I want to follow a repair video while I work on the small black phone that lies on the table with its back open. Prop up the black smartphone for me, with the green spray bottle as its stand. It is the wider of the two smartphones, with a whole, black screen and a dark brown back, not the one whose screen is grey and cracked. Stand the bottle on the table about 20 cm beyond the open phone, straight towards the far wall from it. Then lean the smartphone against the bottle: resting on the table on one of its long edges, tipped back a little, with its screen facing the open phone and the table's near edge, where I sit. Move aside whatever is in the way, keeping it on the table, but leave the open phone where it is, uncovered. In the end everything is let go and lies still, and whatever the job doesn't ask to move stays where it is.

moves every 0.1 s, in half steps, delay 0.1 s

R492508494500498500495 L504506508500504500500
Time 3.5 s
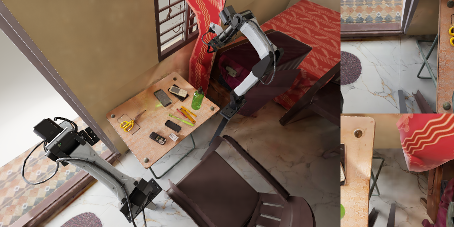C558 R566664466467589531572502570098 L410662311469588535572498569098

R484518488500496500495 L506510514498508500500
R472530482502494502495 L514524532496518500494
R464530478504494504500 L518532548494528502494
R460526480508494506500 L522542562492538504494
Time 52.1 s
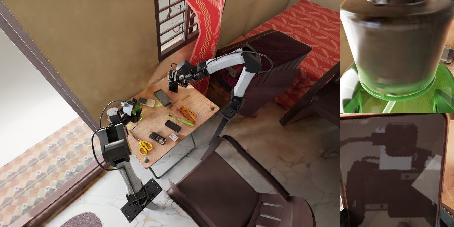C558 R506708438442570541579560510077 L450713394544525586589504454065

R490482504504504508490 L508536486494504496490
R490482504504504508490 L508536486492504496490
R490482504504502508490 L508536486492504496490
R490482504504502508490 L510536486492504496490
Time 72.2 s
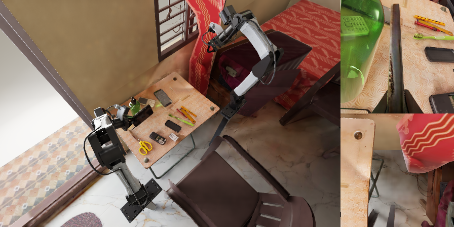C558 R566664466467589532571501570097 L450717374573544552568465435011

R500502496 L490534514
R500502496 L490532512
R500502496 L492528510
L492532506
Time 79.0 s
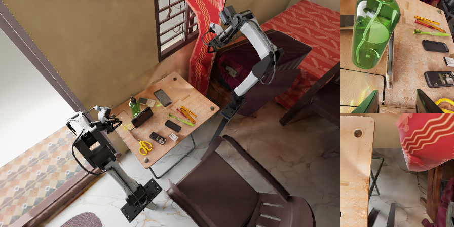C558 R567664466468589532572501570097 L431704364573544553568464436034

L506472494504502504500
L504480496
L502492498
hold
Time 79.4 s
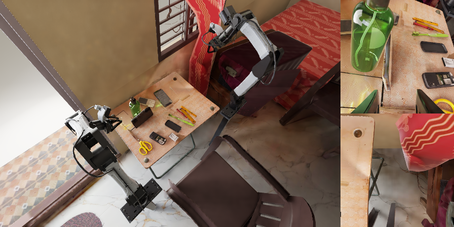C558 R567664466468589532572501570097 L431701363572544553568466435034

hold
hold
hold
hold
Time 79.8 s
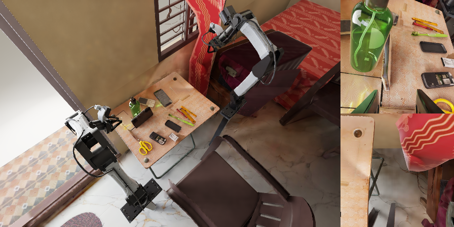C558 R567664466468589532572501570097 L431700363572544553568467435034

hold
hold
hold
hold
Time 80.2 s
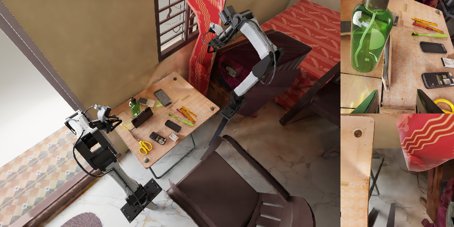C558 R567664466468589532572501570097 L431700363572544553568467435034

hold
hold
hold
hold
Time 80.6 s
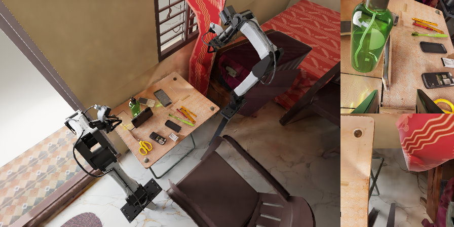C558 R567664466468589532572501570097 L431700363572544553568467435034

done
